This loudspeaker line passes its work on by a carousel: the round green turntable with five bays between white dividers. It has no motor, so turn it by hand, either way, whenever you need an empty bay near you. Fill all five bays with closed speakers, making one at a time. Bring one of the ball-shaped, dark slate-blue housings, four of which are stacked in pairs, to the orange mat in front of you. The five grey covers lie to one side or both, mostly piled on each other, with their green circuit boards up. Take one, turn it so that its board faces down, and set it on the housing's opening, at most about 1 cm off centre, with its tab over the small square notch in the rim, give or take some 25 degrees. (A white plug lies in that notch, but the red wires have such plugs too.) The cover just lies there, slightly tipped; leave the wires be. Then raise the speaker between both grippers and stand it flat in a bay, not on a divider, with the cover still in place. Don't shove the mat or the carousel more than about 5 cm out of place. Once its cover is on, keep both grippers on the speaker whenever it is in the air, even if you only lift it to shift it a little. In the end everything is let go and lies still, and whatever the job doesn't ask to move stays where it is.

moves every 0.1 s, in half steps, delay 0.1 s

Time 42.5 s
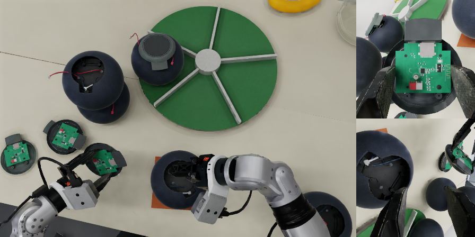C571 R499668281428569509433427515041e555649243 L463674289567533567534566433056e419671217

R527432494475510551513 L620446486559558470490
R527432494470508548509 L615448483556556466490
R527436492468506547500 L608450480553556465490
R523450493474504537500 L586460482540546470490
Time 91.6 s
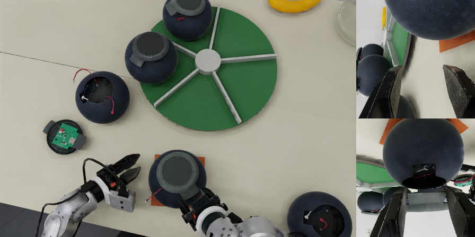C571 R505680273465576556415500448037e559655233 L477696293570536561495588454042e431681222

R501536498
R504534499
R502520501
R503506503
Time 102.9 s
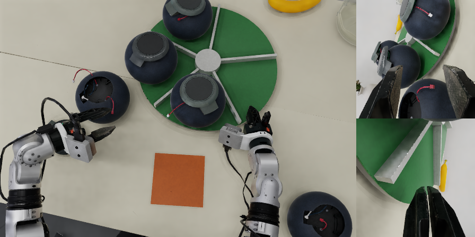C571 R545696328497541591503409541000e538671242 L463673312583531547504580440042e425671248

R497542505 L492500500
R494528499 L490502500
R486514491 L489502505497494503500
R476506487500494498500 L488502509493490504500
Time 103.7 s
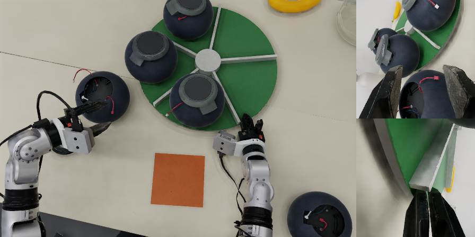C571 R541702325498542591502409542000e535674239 L461672316575540552507574433041e424668250

R364500473499468496500 L472518554474454537493
R358500480497466497500 L468520557476450539495
R358502493497466497500 L464524558481450541492
R359502503498466499500 L462526556484450545494
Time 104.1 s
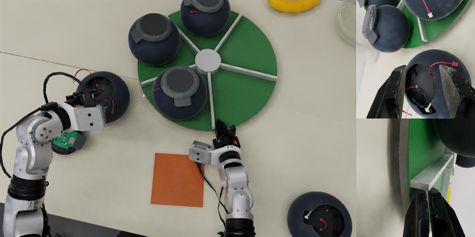C571 R522702321485542589495409542000e530679235 L459673326552560561510566426032e426664257

R360504517498468499500 L460528555489450548495
R362506527498470499500 L461528552491450547500
R376508533500474498500 L464528546492456545500
R391508536500478498500 L463524542494460543500
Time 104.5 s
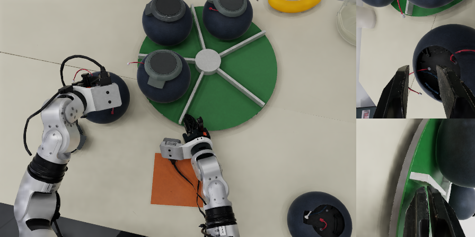C571 R502701326472543586489410541000e523675241 L455676335518573566512565425027e433659265

R419512530497484497500 L466520531494470536500
R438518523495488497500 L471514523497476530500
R469504497494494499500 L478506513500486518500
R492492473492498500500 L487502507500492510500
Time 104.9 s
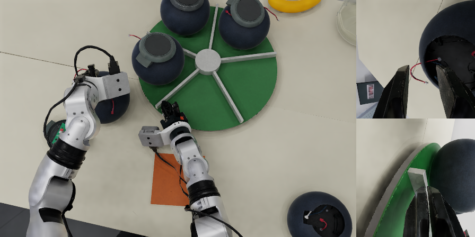C571 R489699333465542584484409539000e516665252 L451679340494576565512565425027e440655270

R499458469 L493498504501498506500
R498430482505496497500 L497496503
R493452487506496499500 L499494502
R490476494 L497494503
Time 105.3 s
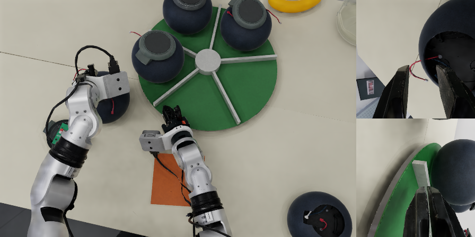C571 R491695328466544583485410542000e518671247 L450679341491576564512565425027e441655271

R489494496 L499494502
R491502496 L500496502
R491500496
R491500496
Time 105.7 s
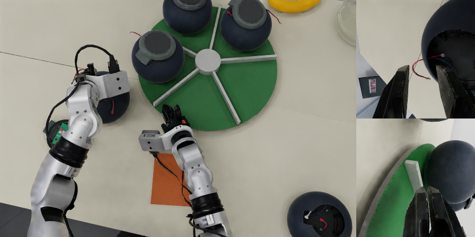C571 R490693328465543583485410541000e519672246 L450679341490575565511566425027e441655271

R491500496
R493502497
R496502499
hold
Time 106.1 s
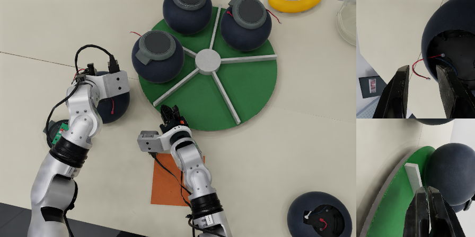C571 R489693328465543583485410541000e519672246 L450679341489575565511566425027e441655271

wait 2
L499510506
L501518514502498500500
L501532522
L500538527500496498500
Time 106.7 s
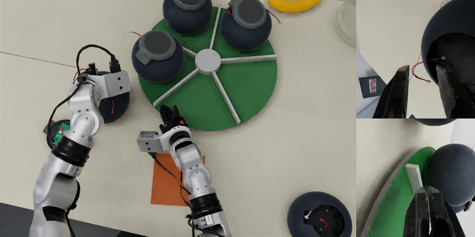C571 R489694328465544583484410541000e518672246 L450681343489575565511566426027e443655271

L499542529
L498542527
L495532515
L495518505
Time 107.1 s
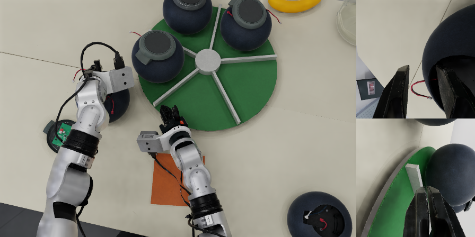C571 R489694328465544583484410541000e518672246 L451686347488575565512566426027e449653273

L496506501
L502500500502500500473
L502500500502498500473
L502498501502500500486
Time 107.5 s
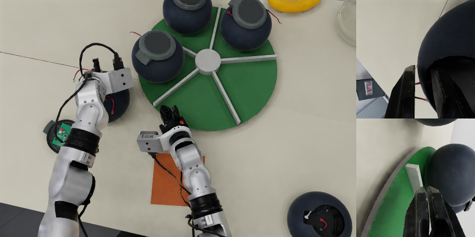C571 R489694328465544583484410541000e518672246 L450688347488576564513566426013e450652273

L502498501502500500488
L502498501502500500488
L500498502502500500488
L502480501
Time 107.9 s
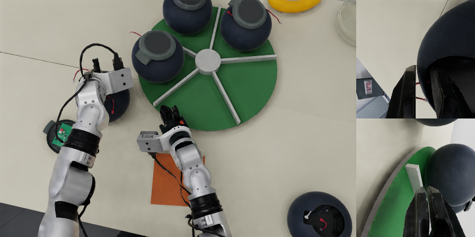C571 R489694328465544583484410541000e518672246 L450688347487575564514566426013e449652273

L502464501
L500452502
L495444503
L493456504
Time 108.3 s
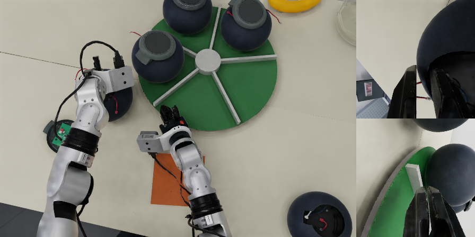C571 R489694328465544583484410541000e518672246 L451685347489576564513565425011e449652273

L495472503
L497484503
L495486503
L495486503
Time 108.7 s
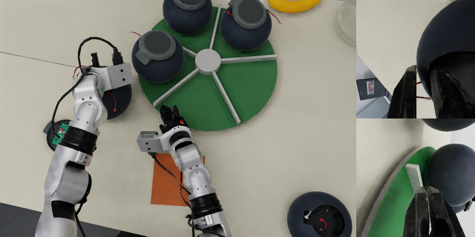C571 R489694328465544583484410541000e518672246 L451682347489576564513565425011e448651274

L495486503
L495488505
L497492503
L496496501
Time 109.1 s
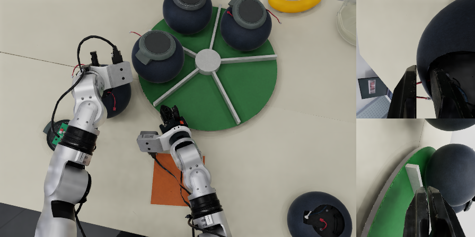C571 R489694328465544583484410541000e518672246 L450681347488575565513566426011e448650274

hold
hold
hold
hold
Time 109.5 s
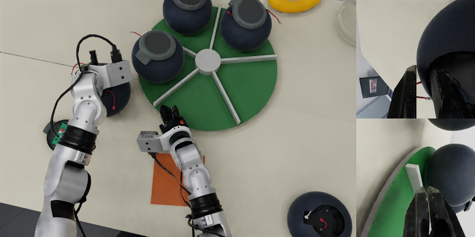C571 R489694328465544583484410541000e519672246 L450680348488575565513566426011e448650274

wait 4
R511498495501494498500 L517502492495514505490
R520496491503490493500 L533506482490526509490
R531492484504484491500 L556510466485546514490
R536492479502482491500 L574512456481560517490
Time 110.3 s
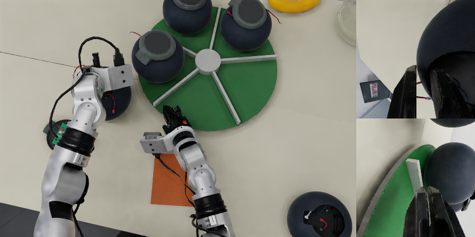C571 R492693327463544582480410539000e521672245 L453681345491577563505563423011e446651273

R535488475504480491500 L580510446481570517490
R538488477504480491500 L581510442483574514490
R538488477504482491500 L578510438486576511490
R538488477502482491500 L577510436488576509490
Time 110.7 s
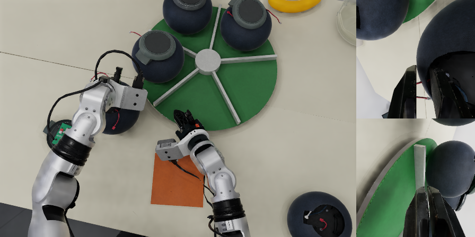C571 R498692324458545579469411534000e529673243 L464683336506583555467554422011e441654271

R536486477503484493500 L575506433489576507490
R538486477503484493500 L572506430491576504490
R536488477503486493500 L569504426492578502490
R538488477503486493500 L566504425494576499490
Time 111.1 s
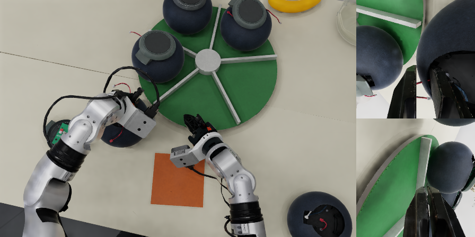C571 R504690320453547575459413528000e535672242 L475684326524587544434548442011e438654270

R538486477503486495500 L565502421496576499490
R540486476503488495500 L565502419495576497490e494488501
R540484476503488495500 L565500417495576495490e499486504
R540482476503488495500 L564500413495576495490
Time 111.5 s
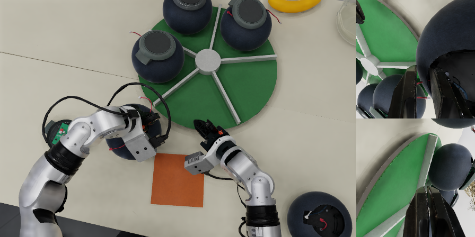C571 R510689316449549571451416523000e541670240 L485684313539588529414546477011e437654270

R543482475503488493500 L567496408494578491490
R542478476503488495500 L566494404493578489490
R542476476503488495500 L567490400489576488490
R542474476503488495500 L564490398487574489490
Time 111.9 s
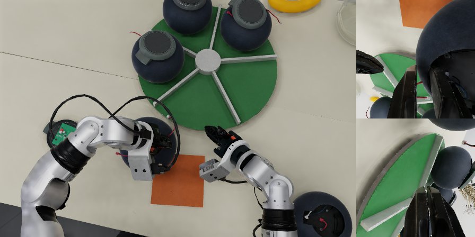C571 R516687311447552567444419519000e547667238 L495684298548587507413547517011e439652271

R545474475503488493500 L565488394481572488490
R549476474503488493500 L562488391477572489490
R540478478501490496500 L550496408475556491490
R531482484502494500500 L537504430478540493490
